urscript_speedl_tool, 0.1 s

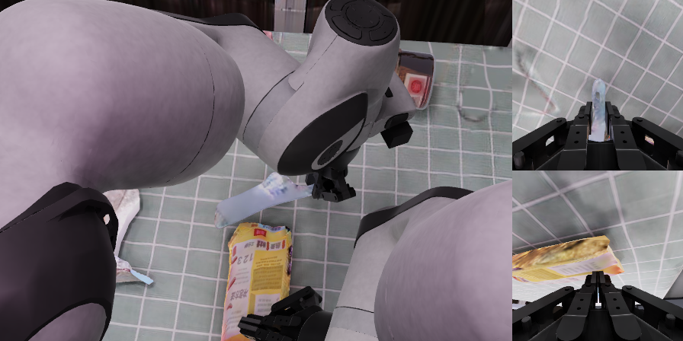R -3 847 216, -67 66 34, -43 2 -90, 1. L 82 821 404, -4 100 -2, 37 0 -93, 15. Camera 890, 0 89 46, 100 0 0

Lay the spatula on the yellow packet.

speedl(in_tool([0.000, 0.000, 0.000, 0.05, 0.00, 0.05]), a=5) # right
rq_move(255) # right
speedl(in_tool([-0.085, 0.056, -0.008, 0.03, 0.03, -0.53]), a=5) # left
rq_move(255) # left
